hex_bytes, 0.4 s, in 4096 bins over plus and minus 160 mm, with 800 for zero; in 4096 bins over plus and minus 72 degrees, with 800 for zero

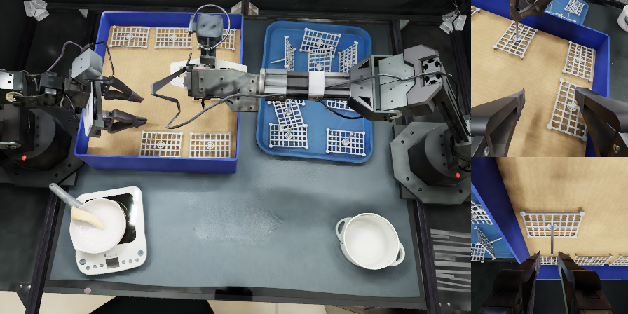R -48 679 427, 4 81 59, -100 2 5, 23. L -202 662 333, 82 56 9, 23 -20 -95, 53. Camera 813, 0 95 32, 100 0 0

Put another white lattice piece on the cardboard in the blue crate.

6425994D980F80D8248B7800800800800800800000
